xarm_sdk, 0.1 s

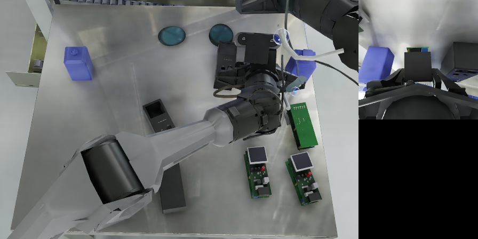R 422 -108 301, 83 35 -44, -39 92 0, 56. L 413 -155 53, 74 -19 -64, 15 98 -12, 40. Camera -4 20 712, 41 -1 -91, 1 -100 2
right.set_servo_cartesian([422.4, -108.2, 301.4, 179.9, 64.0, -156.9])
right.set_gripper_position(556)
left.set_servo_cartesian([412.8, -155.2, 53.3, -169.8, 49.3, 179.1])
left.set_gripper_position(398)

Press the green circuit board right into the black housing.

right.set_servo_cartesian([422.4, -108.2, 301.3, 179.9, 64.0, -156.9])
right.set_gripper_position(560)
left.set_servo_cartesian([416.2, -143.8, 45.1, -185.5, 58.1, 169.2])
left.set_gripper_position(0)
